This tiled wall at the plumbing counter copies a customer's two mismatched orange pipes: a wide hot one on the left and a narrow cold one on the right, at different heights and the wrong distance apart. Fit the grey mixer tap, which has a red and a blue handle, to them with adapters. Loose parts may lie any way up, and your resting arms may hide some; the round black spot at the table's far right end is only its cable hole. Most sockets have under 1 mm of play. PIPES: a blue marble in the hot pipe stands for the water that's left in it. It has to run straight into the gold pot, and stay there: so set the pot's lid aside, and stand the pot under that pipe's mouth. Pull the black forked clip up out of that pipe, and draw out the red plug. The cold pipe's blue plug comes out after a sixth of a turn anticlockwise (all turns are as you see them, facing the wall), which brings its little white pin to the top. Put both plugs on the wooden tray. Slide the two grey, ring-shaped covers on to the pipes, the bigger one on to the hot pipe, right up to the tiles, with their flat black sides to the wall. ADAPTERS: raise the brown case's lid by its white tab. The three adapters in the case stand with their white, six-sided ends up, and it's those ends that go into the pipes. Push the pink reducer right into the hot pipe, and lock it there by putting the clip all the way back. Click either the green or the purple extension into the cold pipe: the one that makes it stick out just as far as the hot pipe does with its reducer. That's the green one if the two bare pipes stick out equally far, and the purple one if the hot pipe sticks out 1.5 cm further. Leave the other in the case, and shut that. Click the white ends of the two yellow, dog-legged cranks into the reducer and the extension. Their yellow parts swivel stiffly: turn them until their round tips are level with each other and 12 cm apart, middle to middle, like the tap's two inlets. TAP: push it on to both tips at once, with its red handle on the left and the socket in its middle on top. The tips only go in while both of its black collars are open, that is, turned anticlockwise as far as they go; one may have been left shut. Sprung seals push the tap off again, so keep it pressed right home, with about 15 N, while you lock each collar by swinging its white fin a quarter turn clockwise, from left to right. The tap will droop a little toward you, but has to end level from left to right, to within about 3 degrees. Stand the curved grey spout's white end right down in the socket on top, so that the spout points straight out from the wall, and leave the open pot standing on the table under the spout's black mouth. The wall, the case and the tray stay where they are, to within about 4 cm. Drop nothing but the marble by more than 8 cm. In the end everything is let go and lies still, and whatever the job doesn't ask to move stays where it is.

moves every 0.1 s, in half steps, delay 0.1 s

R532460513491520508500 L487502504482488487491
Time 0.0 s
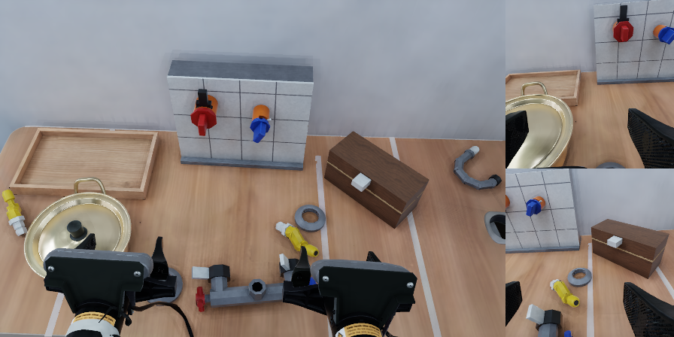C549 R535640334499536593600508498092 L457638338499529596600507499092

R565420526484540515500 L476504507462476476491
R592392539486556520500 L466504511452462466492
R603388548489560517500 L463504514448456461495
R594412542490554515500 L464508515454458464489
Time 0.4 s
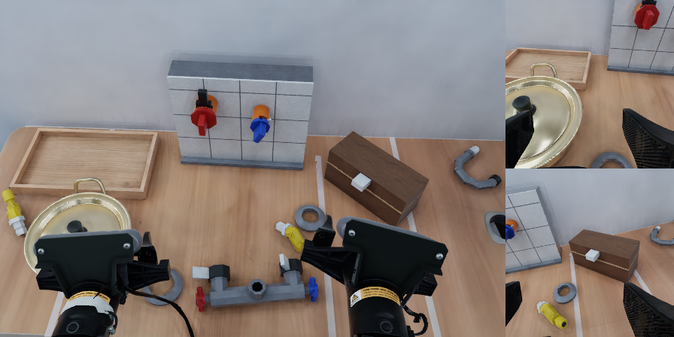C549 R547625338518543588595517473092 L452638340489552585599495515080

R573434535496544507500 L473504512468462476491
R579432538500548506500 L467502515468456481500
R596416546507556504500 L457500522466444486491
R611398553513562504500 L446500528463434485491
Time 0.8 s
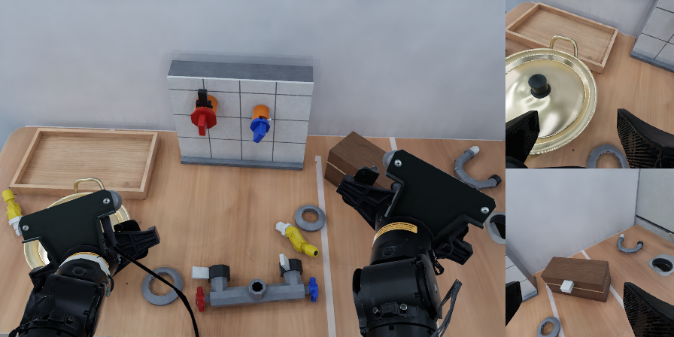C549 R559613344538545580582522448092 L446639343479571567591488540068

R613396558518562502500 L443502531466430488487
R615398558523562500500 L443506531468430493490
R579434538516542499500 L442510532470426498482
R544468516506524497500 L439510532475424503486
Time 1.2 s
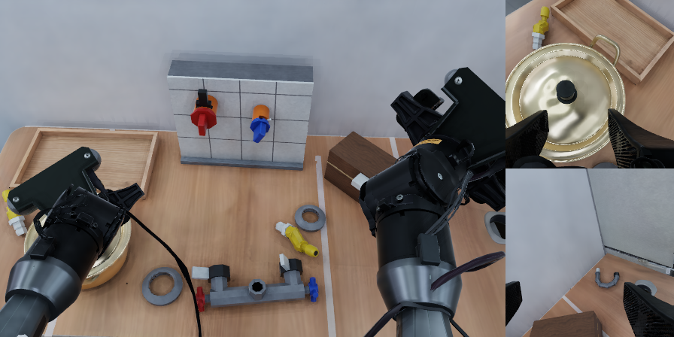C549 R574597353561538569562531428092 L438640350462583540568495573048

R520496503499510499500 L456506521484446504494
R513498499497506497500 L474502508493470504500
R508498500 L487498498497488503500
R508498500 L492498497497494503500
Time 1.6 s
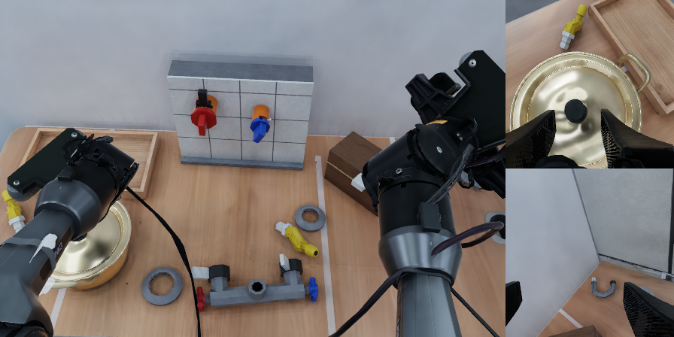C549 R576597354563538567559531426092 L433642353454585526551502586042

R507498499 L493498499
R506498500 L494498500
R503500500 L494498500
hold
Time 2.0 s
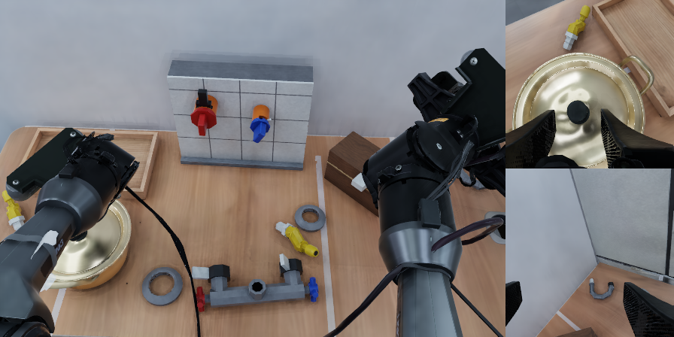C549 R576597354564538566559530425092 L433641353453585524550503587042

hold
hold
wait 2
L496518501
L490536504
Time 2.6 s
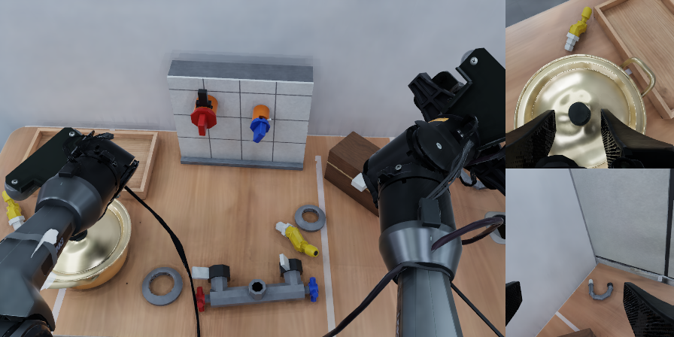C549 R576597353565538566559530425092 L432641353452585523549504587042

L487548504
L490550507500504497500
L494542508
L496534507
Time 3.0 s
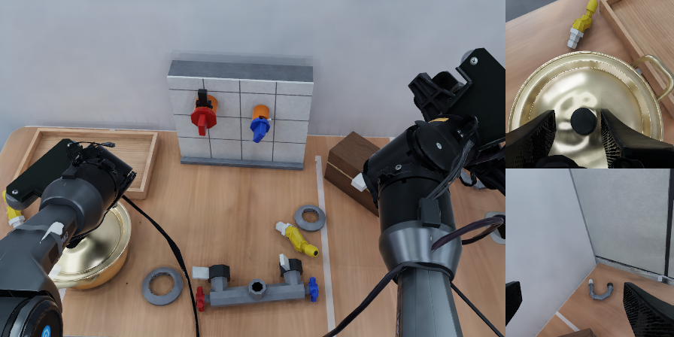C549 R576597353565538566559530425092 L429649353452585522548505587042

L500522506
L501514504
L504508501500502500460
L503506500500502500460
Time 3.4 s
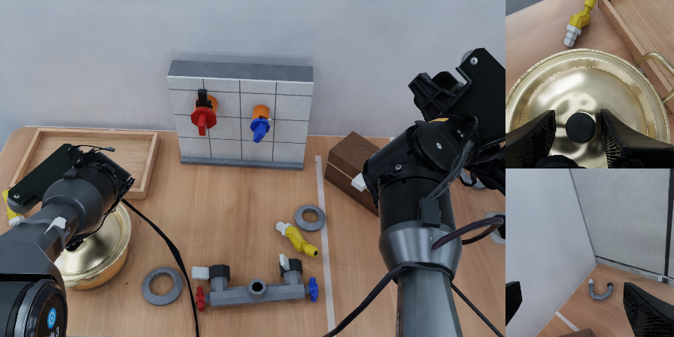C549 R576597353565538566559530425092 L429651354452585522549504587027

L504506499499502499473
L504506499500502497477
L504506499499502499477
L504506499499502499477
L504506499
L503504497
L501504499
L501504499
L504484499
L503464497
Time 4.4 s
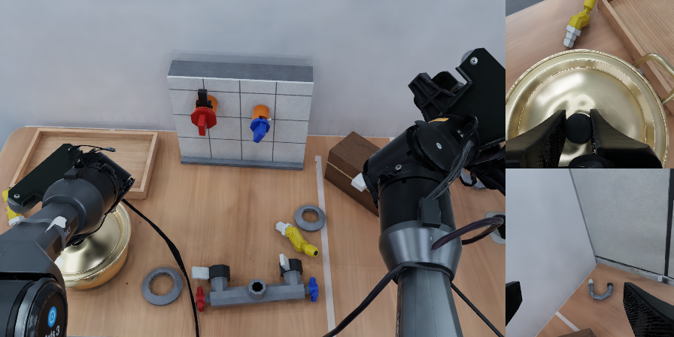C549 R576597353565538566559530425092 L429651354452585523549504587023

L501446499
L499430499
L497442500
L497462500
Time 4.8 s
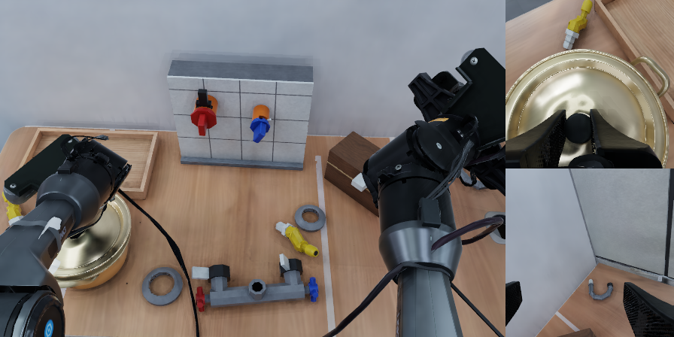C549 R576597353565538566559530425092 L430645354454586522551505586023

L497476500
L499478501506496500490
L497478503506496500490
L497478503506496500490
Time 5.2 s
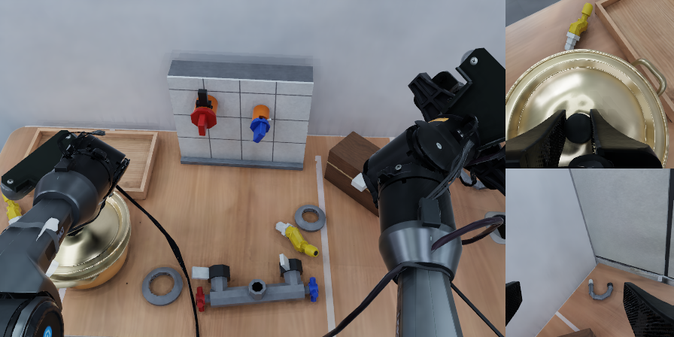C549 R576597353565538566559530425092 L430644354454586522551505586023

L499484501
L497490500
L499496499
hold
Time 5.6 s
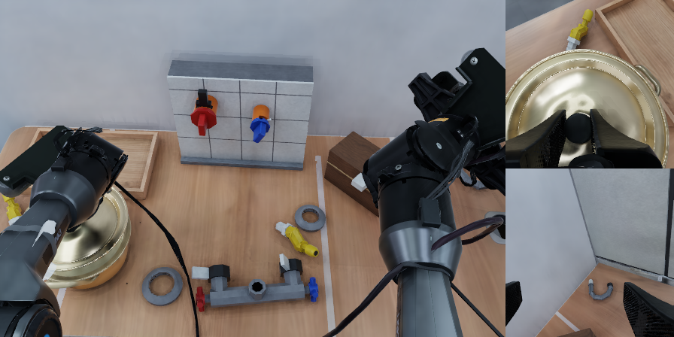C549 R576597353565538566559530425092 L429642354453585523550504587023

hold
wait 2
L551490512496528496490
L602480524492558491490
L640478534487578490490
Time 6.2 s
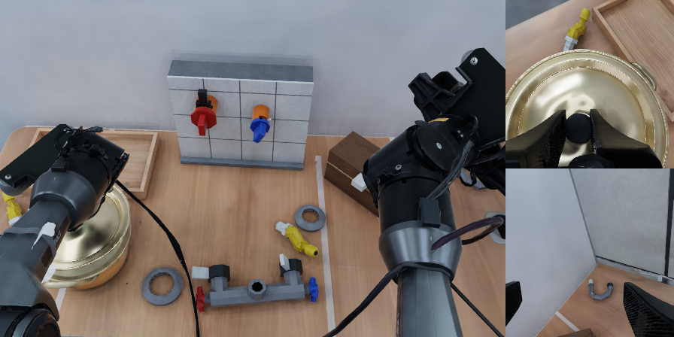C549 R576597353565538566559530425092 L435640356458587527559504581023

L651482537486586489490
L652496538483584489490
L654510540480584491490
L657522534480582494490
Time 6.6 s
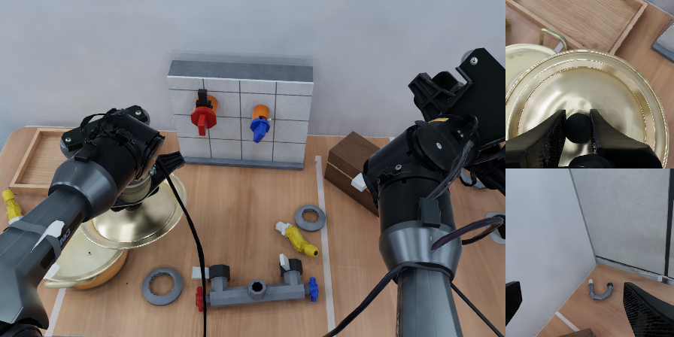C549 R576597353565538566559530425092 L460638361479592534589504545023

L658526530482582493490
L661526521486582491490
L664524516489582491490
L665524506492580491490
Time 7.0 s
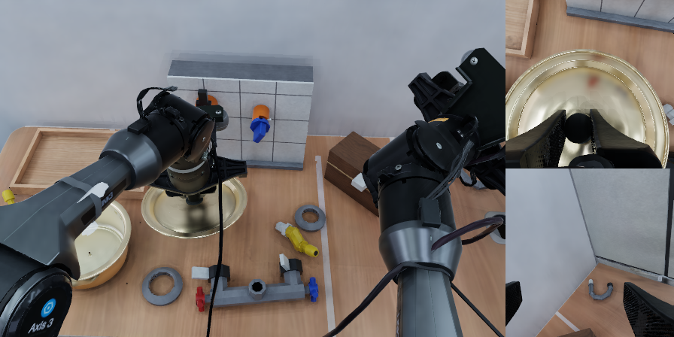C549 R576597353565538566559530425092 L485641364497596529600503500023

L664524496493578490490
L661526485494576489490
L661526476494576489490
L660528466497574489490
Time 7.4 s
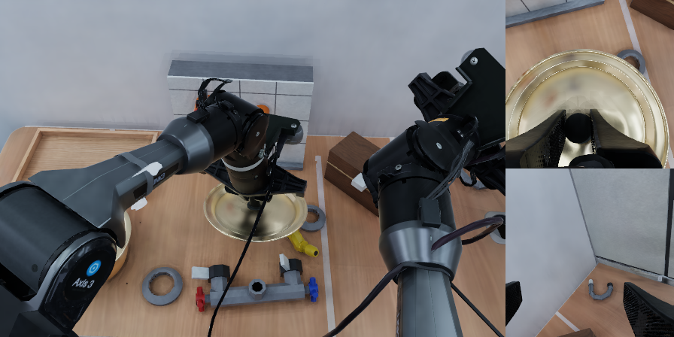C549 R576597353565538566559530425092 L511645362514597522591496458023

L659528459499574487490
L653528448500572486490
L652528441502570484490
L646530432502568484490
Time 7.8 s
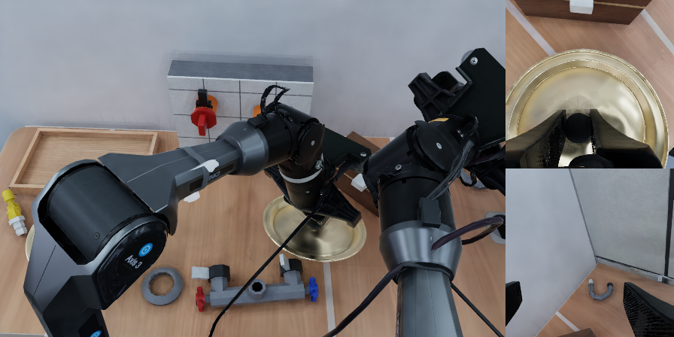C549 R576597353565538566559530425092 L534649354527596511566490425023

L645530428503568483490
L646526432509568480490
L651524439516568476490
L655520449524566473490
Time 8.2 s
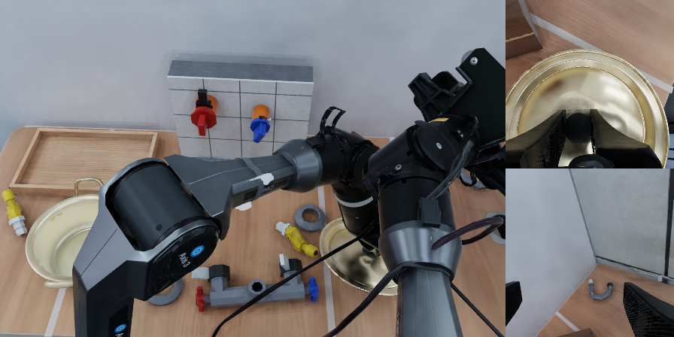C549 R576597353565538566559530425092 L557653342539592500531488406023

L656518453530566471490
L635530460529556472490
L613542464526546475490
L572550479516526485490
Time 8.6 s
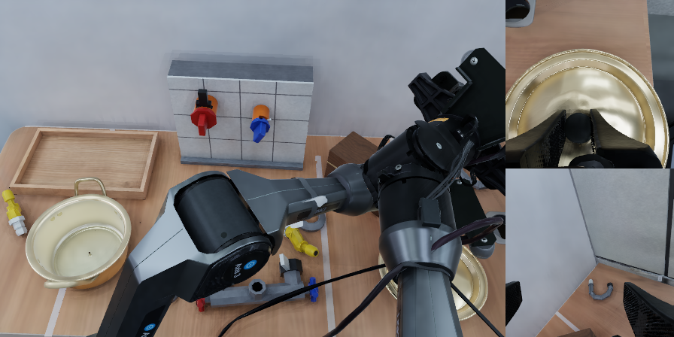C549 R576597353565538566559530425092 L578658335552585498496500400023

L538552490509512492490
L520534497503502494490
L511518500
L507512499
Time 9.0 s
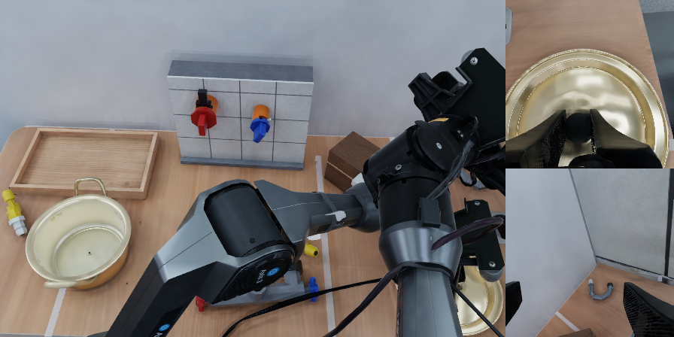C549 R576597353565538566559530425092 L582663334555584497490503401023

L504512496
L503512497
L503512497
L504510496
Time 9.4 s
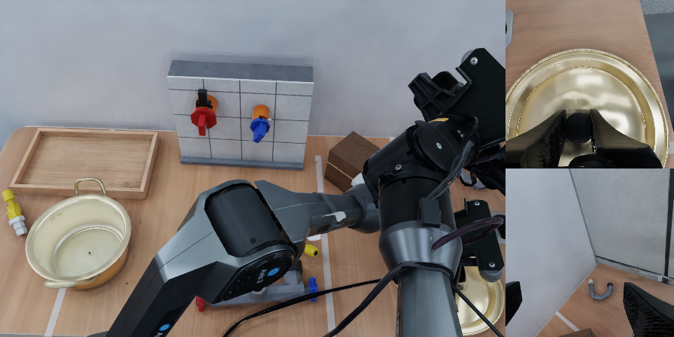C549 R576597353565538566559530425092 L582664334555583498491504401023

L501506496
L501504496
hold
hold
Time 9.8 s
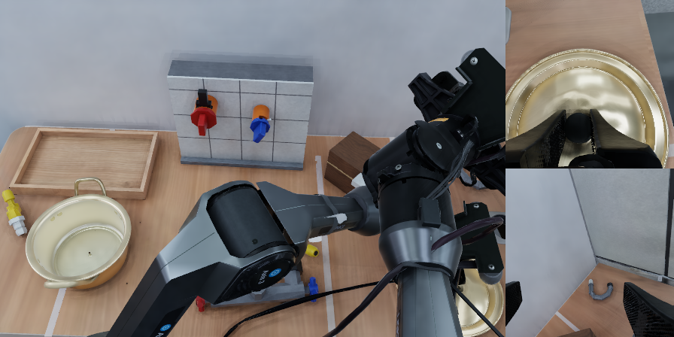C549 R576597353565538566559530425092 L583664334555583498491504400023

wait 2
L500500500500500500519
L500500500500500500519
L500500500500500500515
hold
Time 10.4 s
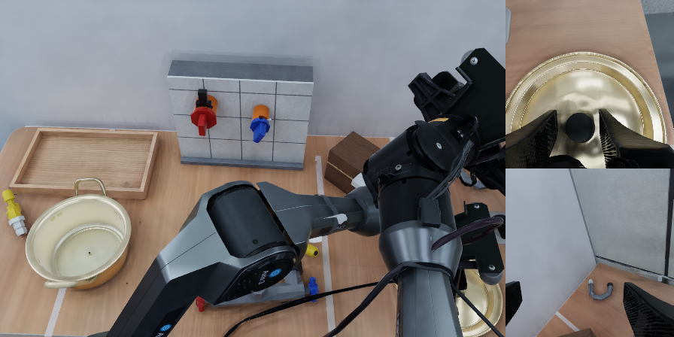C549 R576597353565538566559530425092 L583664334555583498491504400040

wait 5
L487472501
L475444503
L435440519496484507500
L401446539494468514500
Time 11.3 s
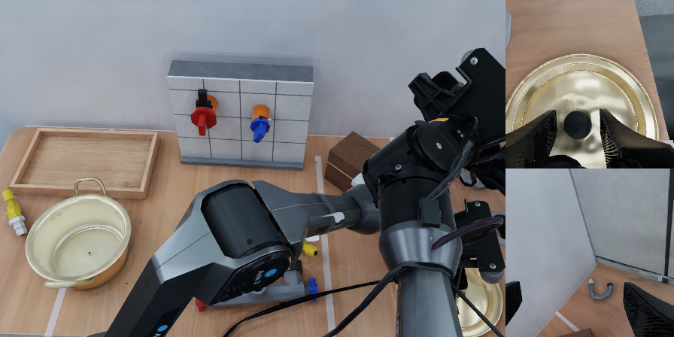C549 R576597353565538566559530425092 L580659333555583498491503400040

L371470560491450520500
L355486566488442523500
L348494559490438521500
L345496554490436521500
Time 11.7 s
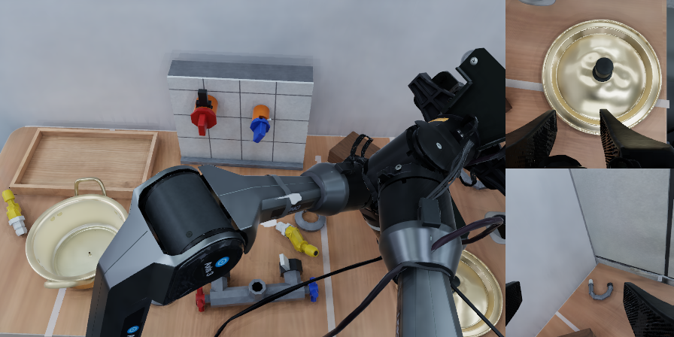C549 R576597353565538566559530425092 L559655342545589508520498402040

L344496544493436518500
L343496539494436517500
L344492541497436514500
L345490545501436513500
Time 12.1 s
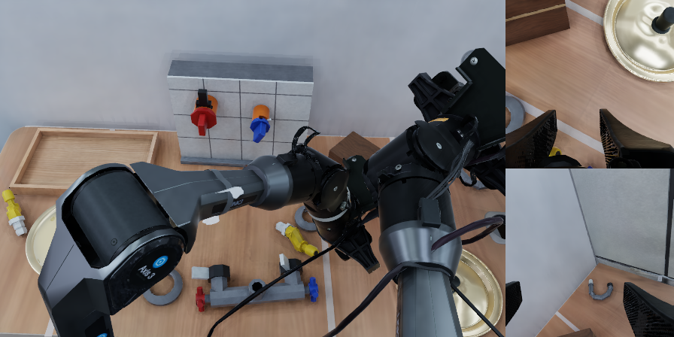C549 R576597353565538566559530425092 L535655348531593518553498416040

L345482551506434511500
L345478554507434510500
L345474551510434510500
L343474545511434509500
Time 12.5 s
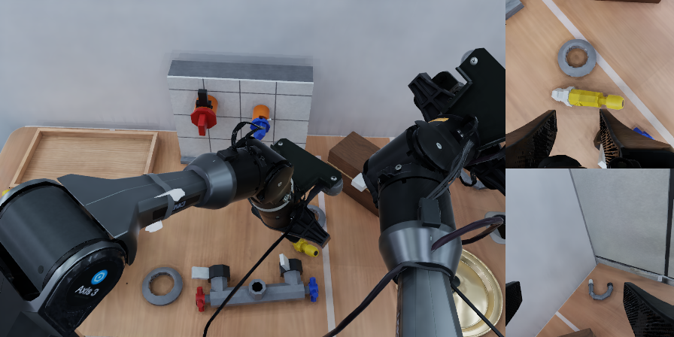C549 R576597353565538566559530425092 L512652357518594530580504440040

L340474534514434509500
L339474527514432509500
L337474517517432509500
L336474510517430509500
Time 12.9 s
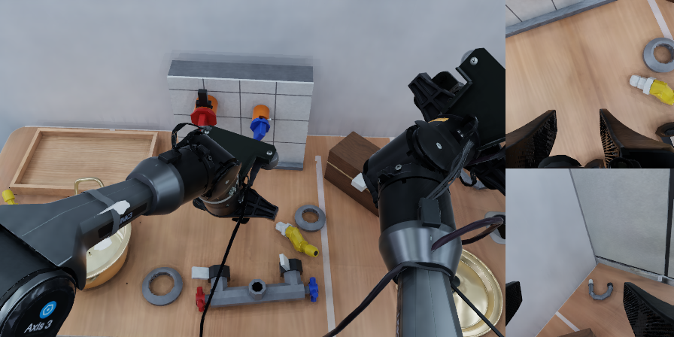C549 R576597353565538566559530425092 L487648362501591541596510474040

L336488498515428510500
L336500490515426510500
L340524477513422513500
L345540467513420513500
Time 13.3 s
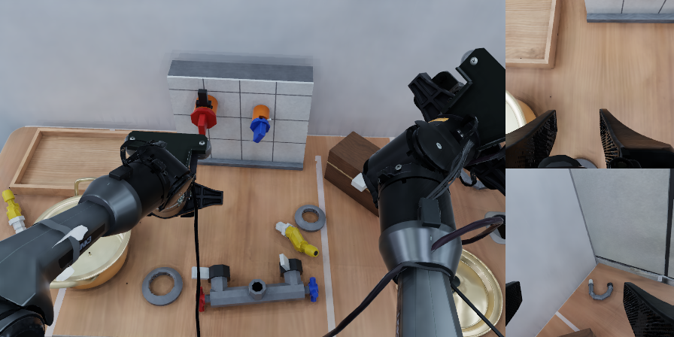C549 R576597353565538566559530425092 L462648361479587544598516515040

L396528476510446510500
L444508491507472507500
L479494504506492503500
L489494503
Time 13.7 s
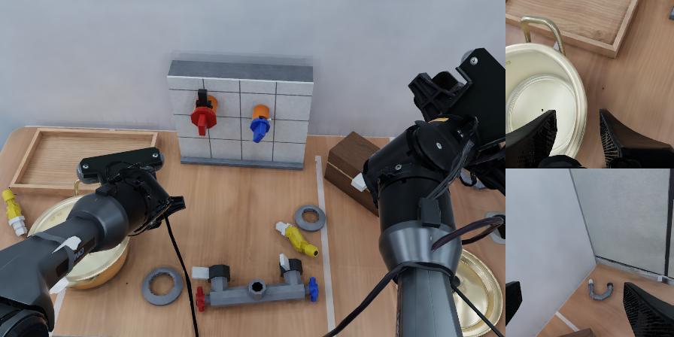C549 R576597353565538566559530425092 L450652358466585540591519537040

L490494504
L491494503
L493496501
L493496501
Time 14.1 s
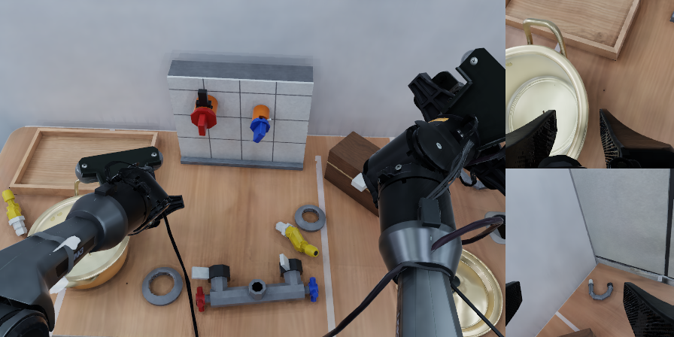C549 R576597353565538566559530425092 L450652359465584541591519538040

L496498501
hold
hold
hold
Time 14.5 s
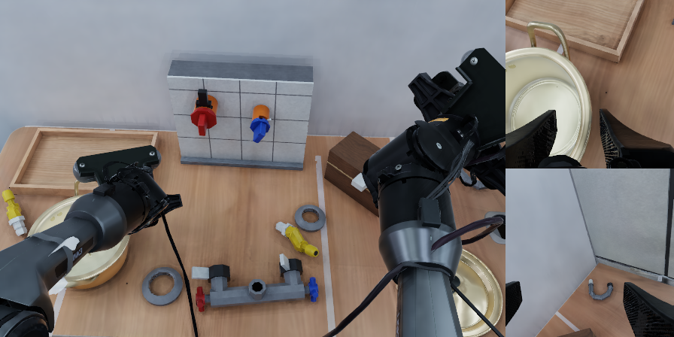C549 R576597353565538566559530425092 L449651359465584541590519538040

L499524507500498503500
L496550516499496504500
L494558517
L494554514
L497534508
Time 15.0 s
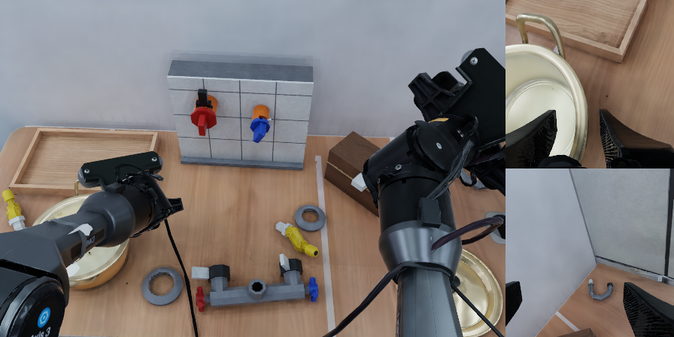C549 R576597353565538566559530425092 L448658361463583541589520540040

L497518503
L497510500497498500460
L497510497497498500460
L497510497496498501474
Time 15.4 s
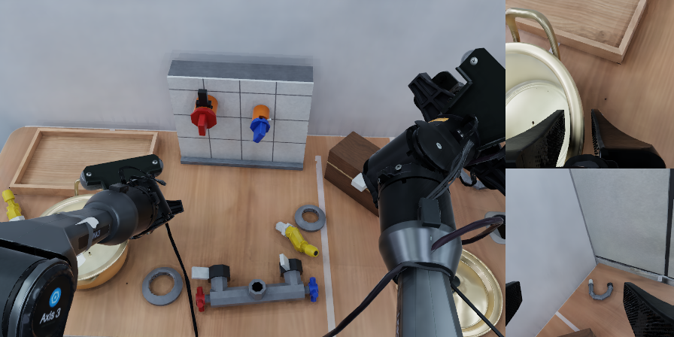C549 R576597353565538566559530425092 L448660362463583542589520540013

L499510499496500501488
L500508497496500501488
L500508497497500500488
L500508497
L500508497
L500508497
L500508497
L500488497
L500468497
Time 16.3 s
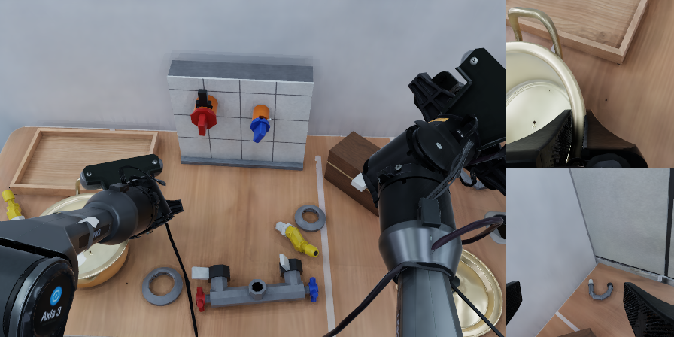C549 R576597353565538566559530425092 L448660362463583542589520540013

L500450497
L499434499
L497446500
L496466499
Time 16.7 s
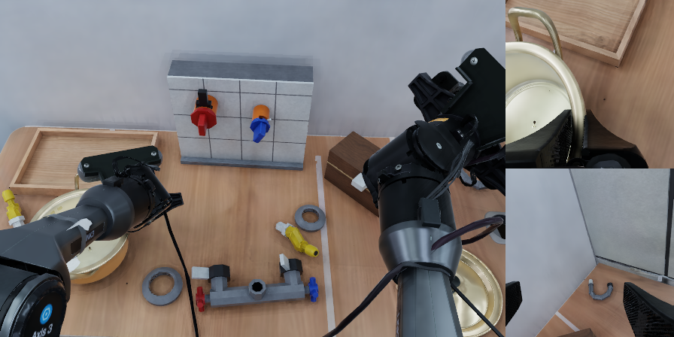C549 R576597353565538566559530425092 L448653362464584541590520539013

L496480499
L497482500
L499482501
L497482503
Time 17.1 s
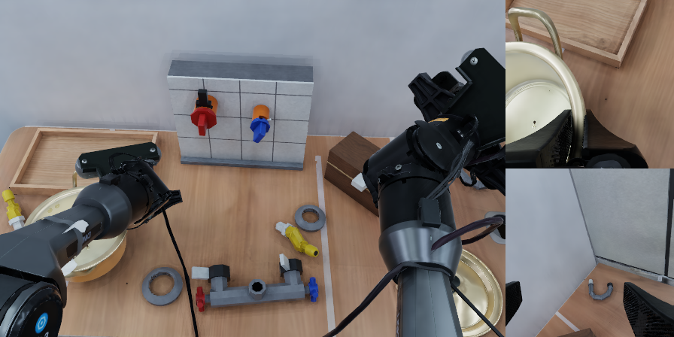C549 R576597353565538566559530425092 L448653362464584540590520540013

L499486501
L499492501
hold
hold
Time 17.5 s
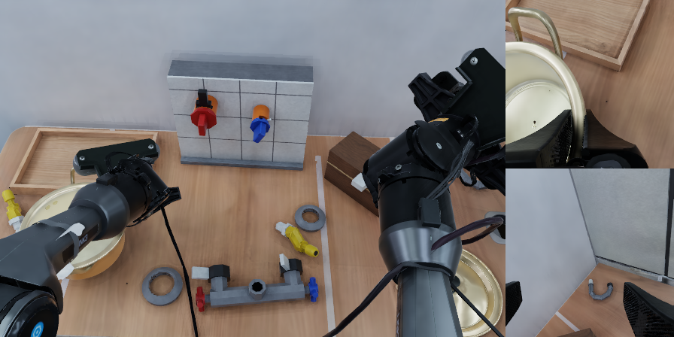C549 R576597353565538566559530425092 L448651362463584541590520540013

hold
L533504490493526499490
L565508481487554496490
L588510473484576496490
L598512468486584494490
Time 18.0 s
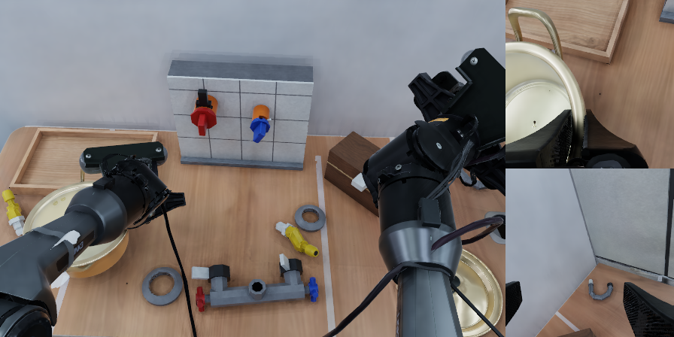C549 R576597353565538566559530425092 L454651359473587542596520520013

L594510478490584496490
L586506488493580496490
L579500501497576494490
L573496509501574493490
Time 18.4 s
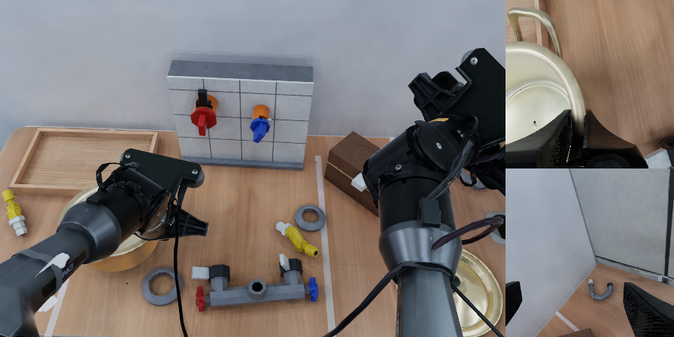C549 R576597353565538566559530425092 L468653354495590542595518474013

L569484522510570493490
L563478533517568495490
L559490540514562494490
L556506543510558493490
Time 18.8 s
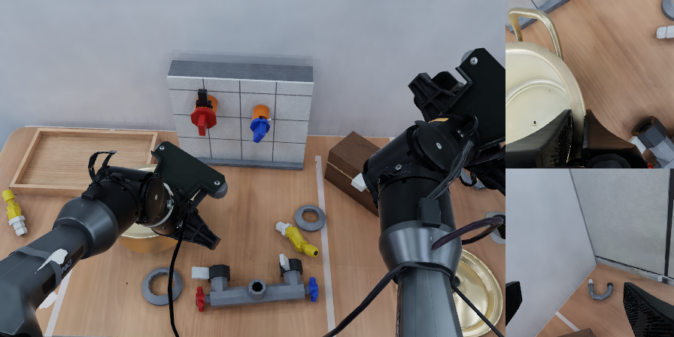C549 R576597353565538566559530425092 L478650356517589543578515439013

L550516549510552493490
L545520551514548492490
L535524558518540493490
L526528564521536493490
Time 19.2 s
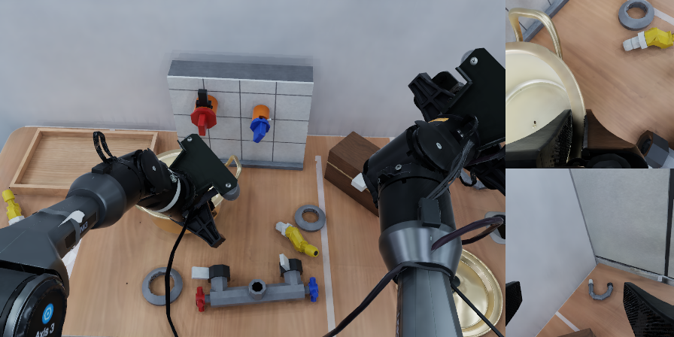C549 R576597353565538566559530425092 L486653362534585539557514419013

L515536550516520496490
L505542531510508499490
L498530516
L494522506
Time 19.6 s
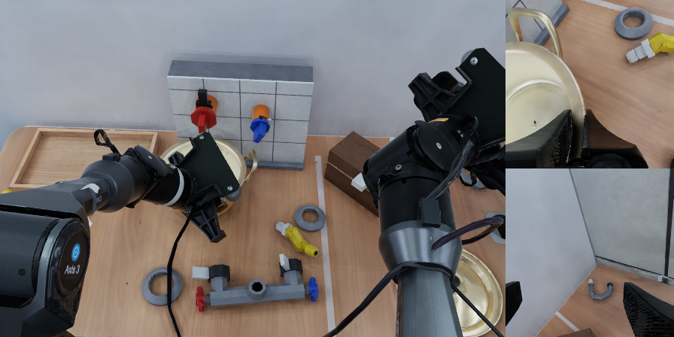C549 R576597353565538566559530425092 L488657368541581541547520414013

L493516501
L493514501
L494514500
L494512500
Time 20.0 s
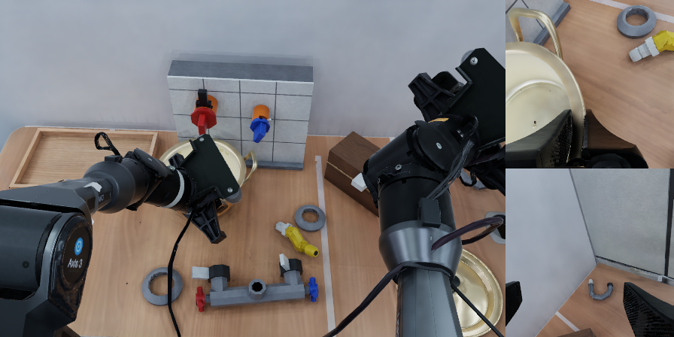C549 R576597353565538566559530425092 L488658368541581542548520415013

L497506500
hold
hold
hold
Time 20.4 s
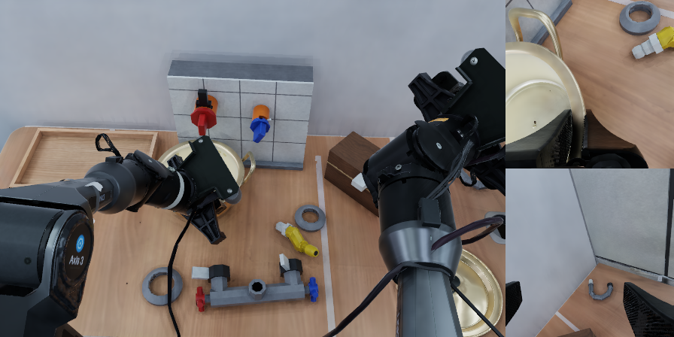C549 R576597353565538566559530425092 L487659368540581542549520415013

L500502497500500500528
L499502499500500500528
L501502499499500501520
hold
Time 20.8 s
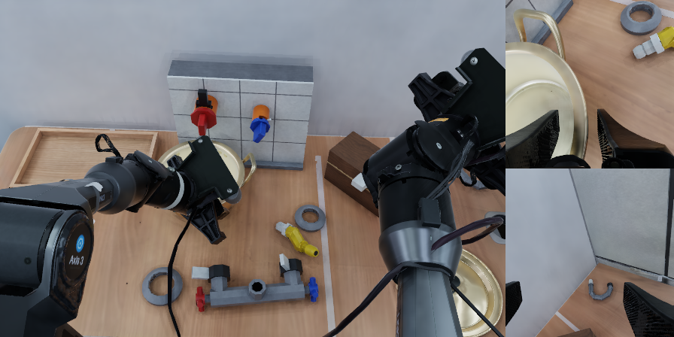C549 R576597353565538566559530425092 L487659368540581542550520415038

hold
hold
hold
hold
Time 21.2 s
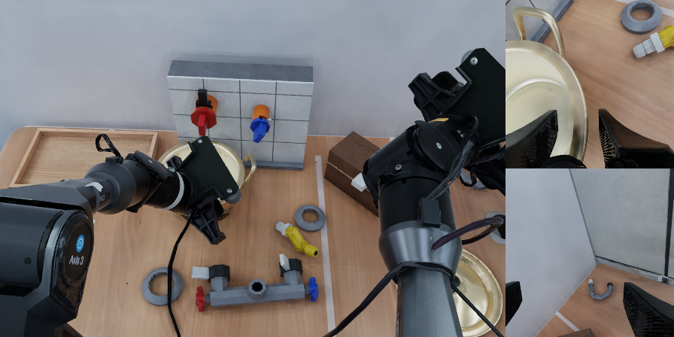C549 R576597353565538566559530425092 L487659368539582542550519416038

hold
L493472493
L485444487
L486412500513482487500
